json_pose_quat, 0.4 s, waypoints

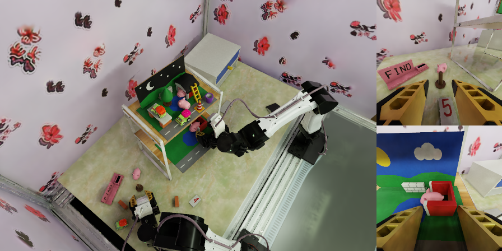R 361 12 186, 94 -14 -32, -14 -99 1, 60. L 427 350 58, 85 -51 -9, -51 -86 1, 44. Camera 119 448 1024, 31 -42 -86, -81 -59 0
{"right": {"position": [0.361, 0.012, 0.186], "rotation": [0.045, 0.810, -0.055, 0.582], "gripper": 0.060}, "left": {"position": [0.427, 0.350, 0.058], "rotation": [0.182, 0.712, -0.194, 0.650], "gripper": 0.044}}

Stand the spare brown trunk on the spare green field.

{"right": {"position": [0.339, 0.012, 0.212], "rotation": [0.050, 0.806, -0.070, 0.586]}, "left": {"position": [0.427, 0.351, 0.058], "gripper": 0.043}}
